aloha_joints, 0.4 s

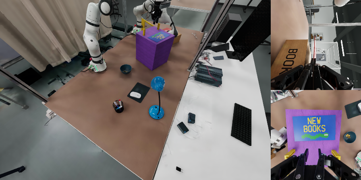R joints 59 26 -21 -59 8 84 61, 470 -53 458, 0 -1 -100, -34 -94 1, 36. L joints -23 62 -10 -74 53 51 117, 491 480 156, -39 92 1, 1 0 100, 4. Camera 856 -1144 861, -29 51 -81, 87 49 -1
[-0.405, 1.074, -0.180, -1.295, 0.922, 0.898, 2.048, 0.04, 1.025, 0.449, -0.370, -1.035, 0.148, 1.460, 1.067, 0.40]

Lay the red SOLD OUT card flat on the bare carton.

[-0.406, 1.144, -0.180, -1.240, 0.919, 0.915, 2.023, 0.00, 1.029, 0.437, -0.371, -1.054, 0.144, 1.468, 1.069, 0.41]
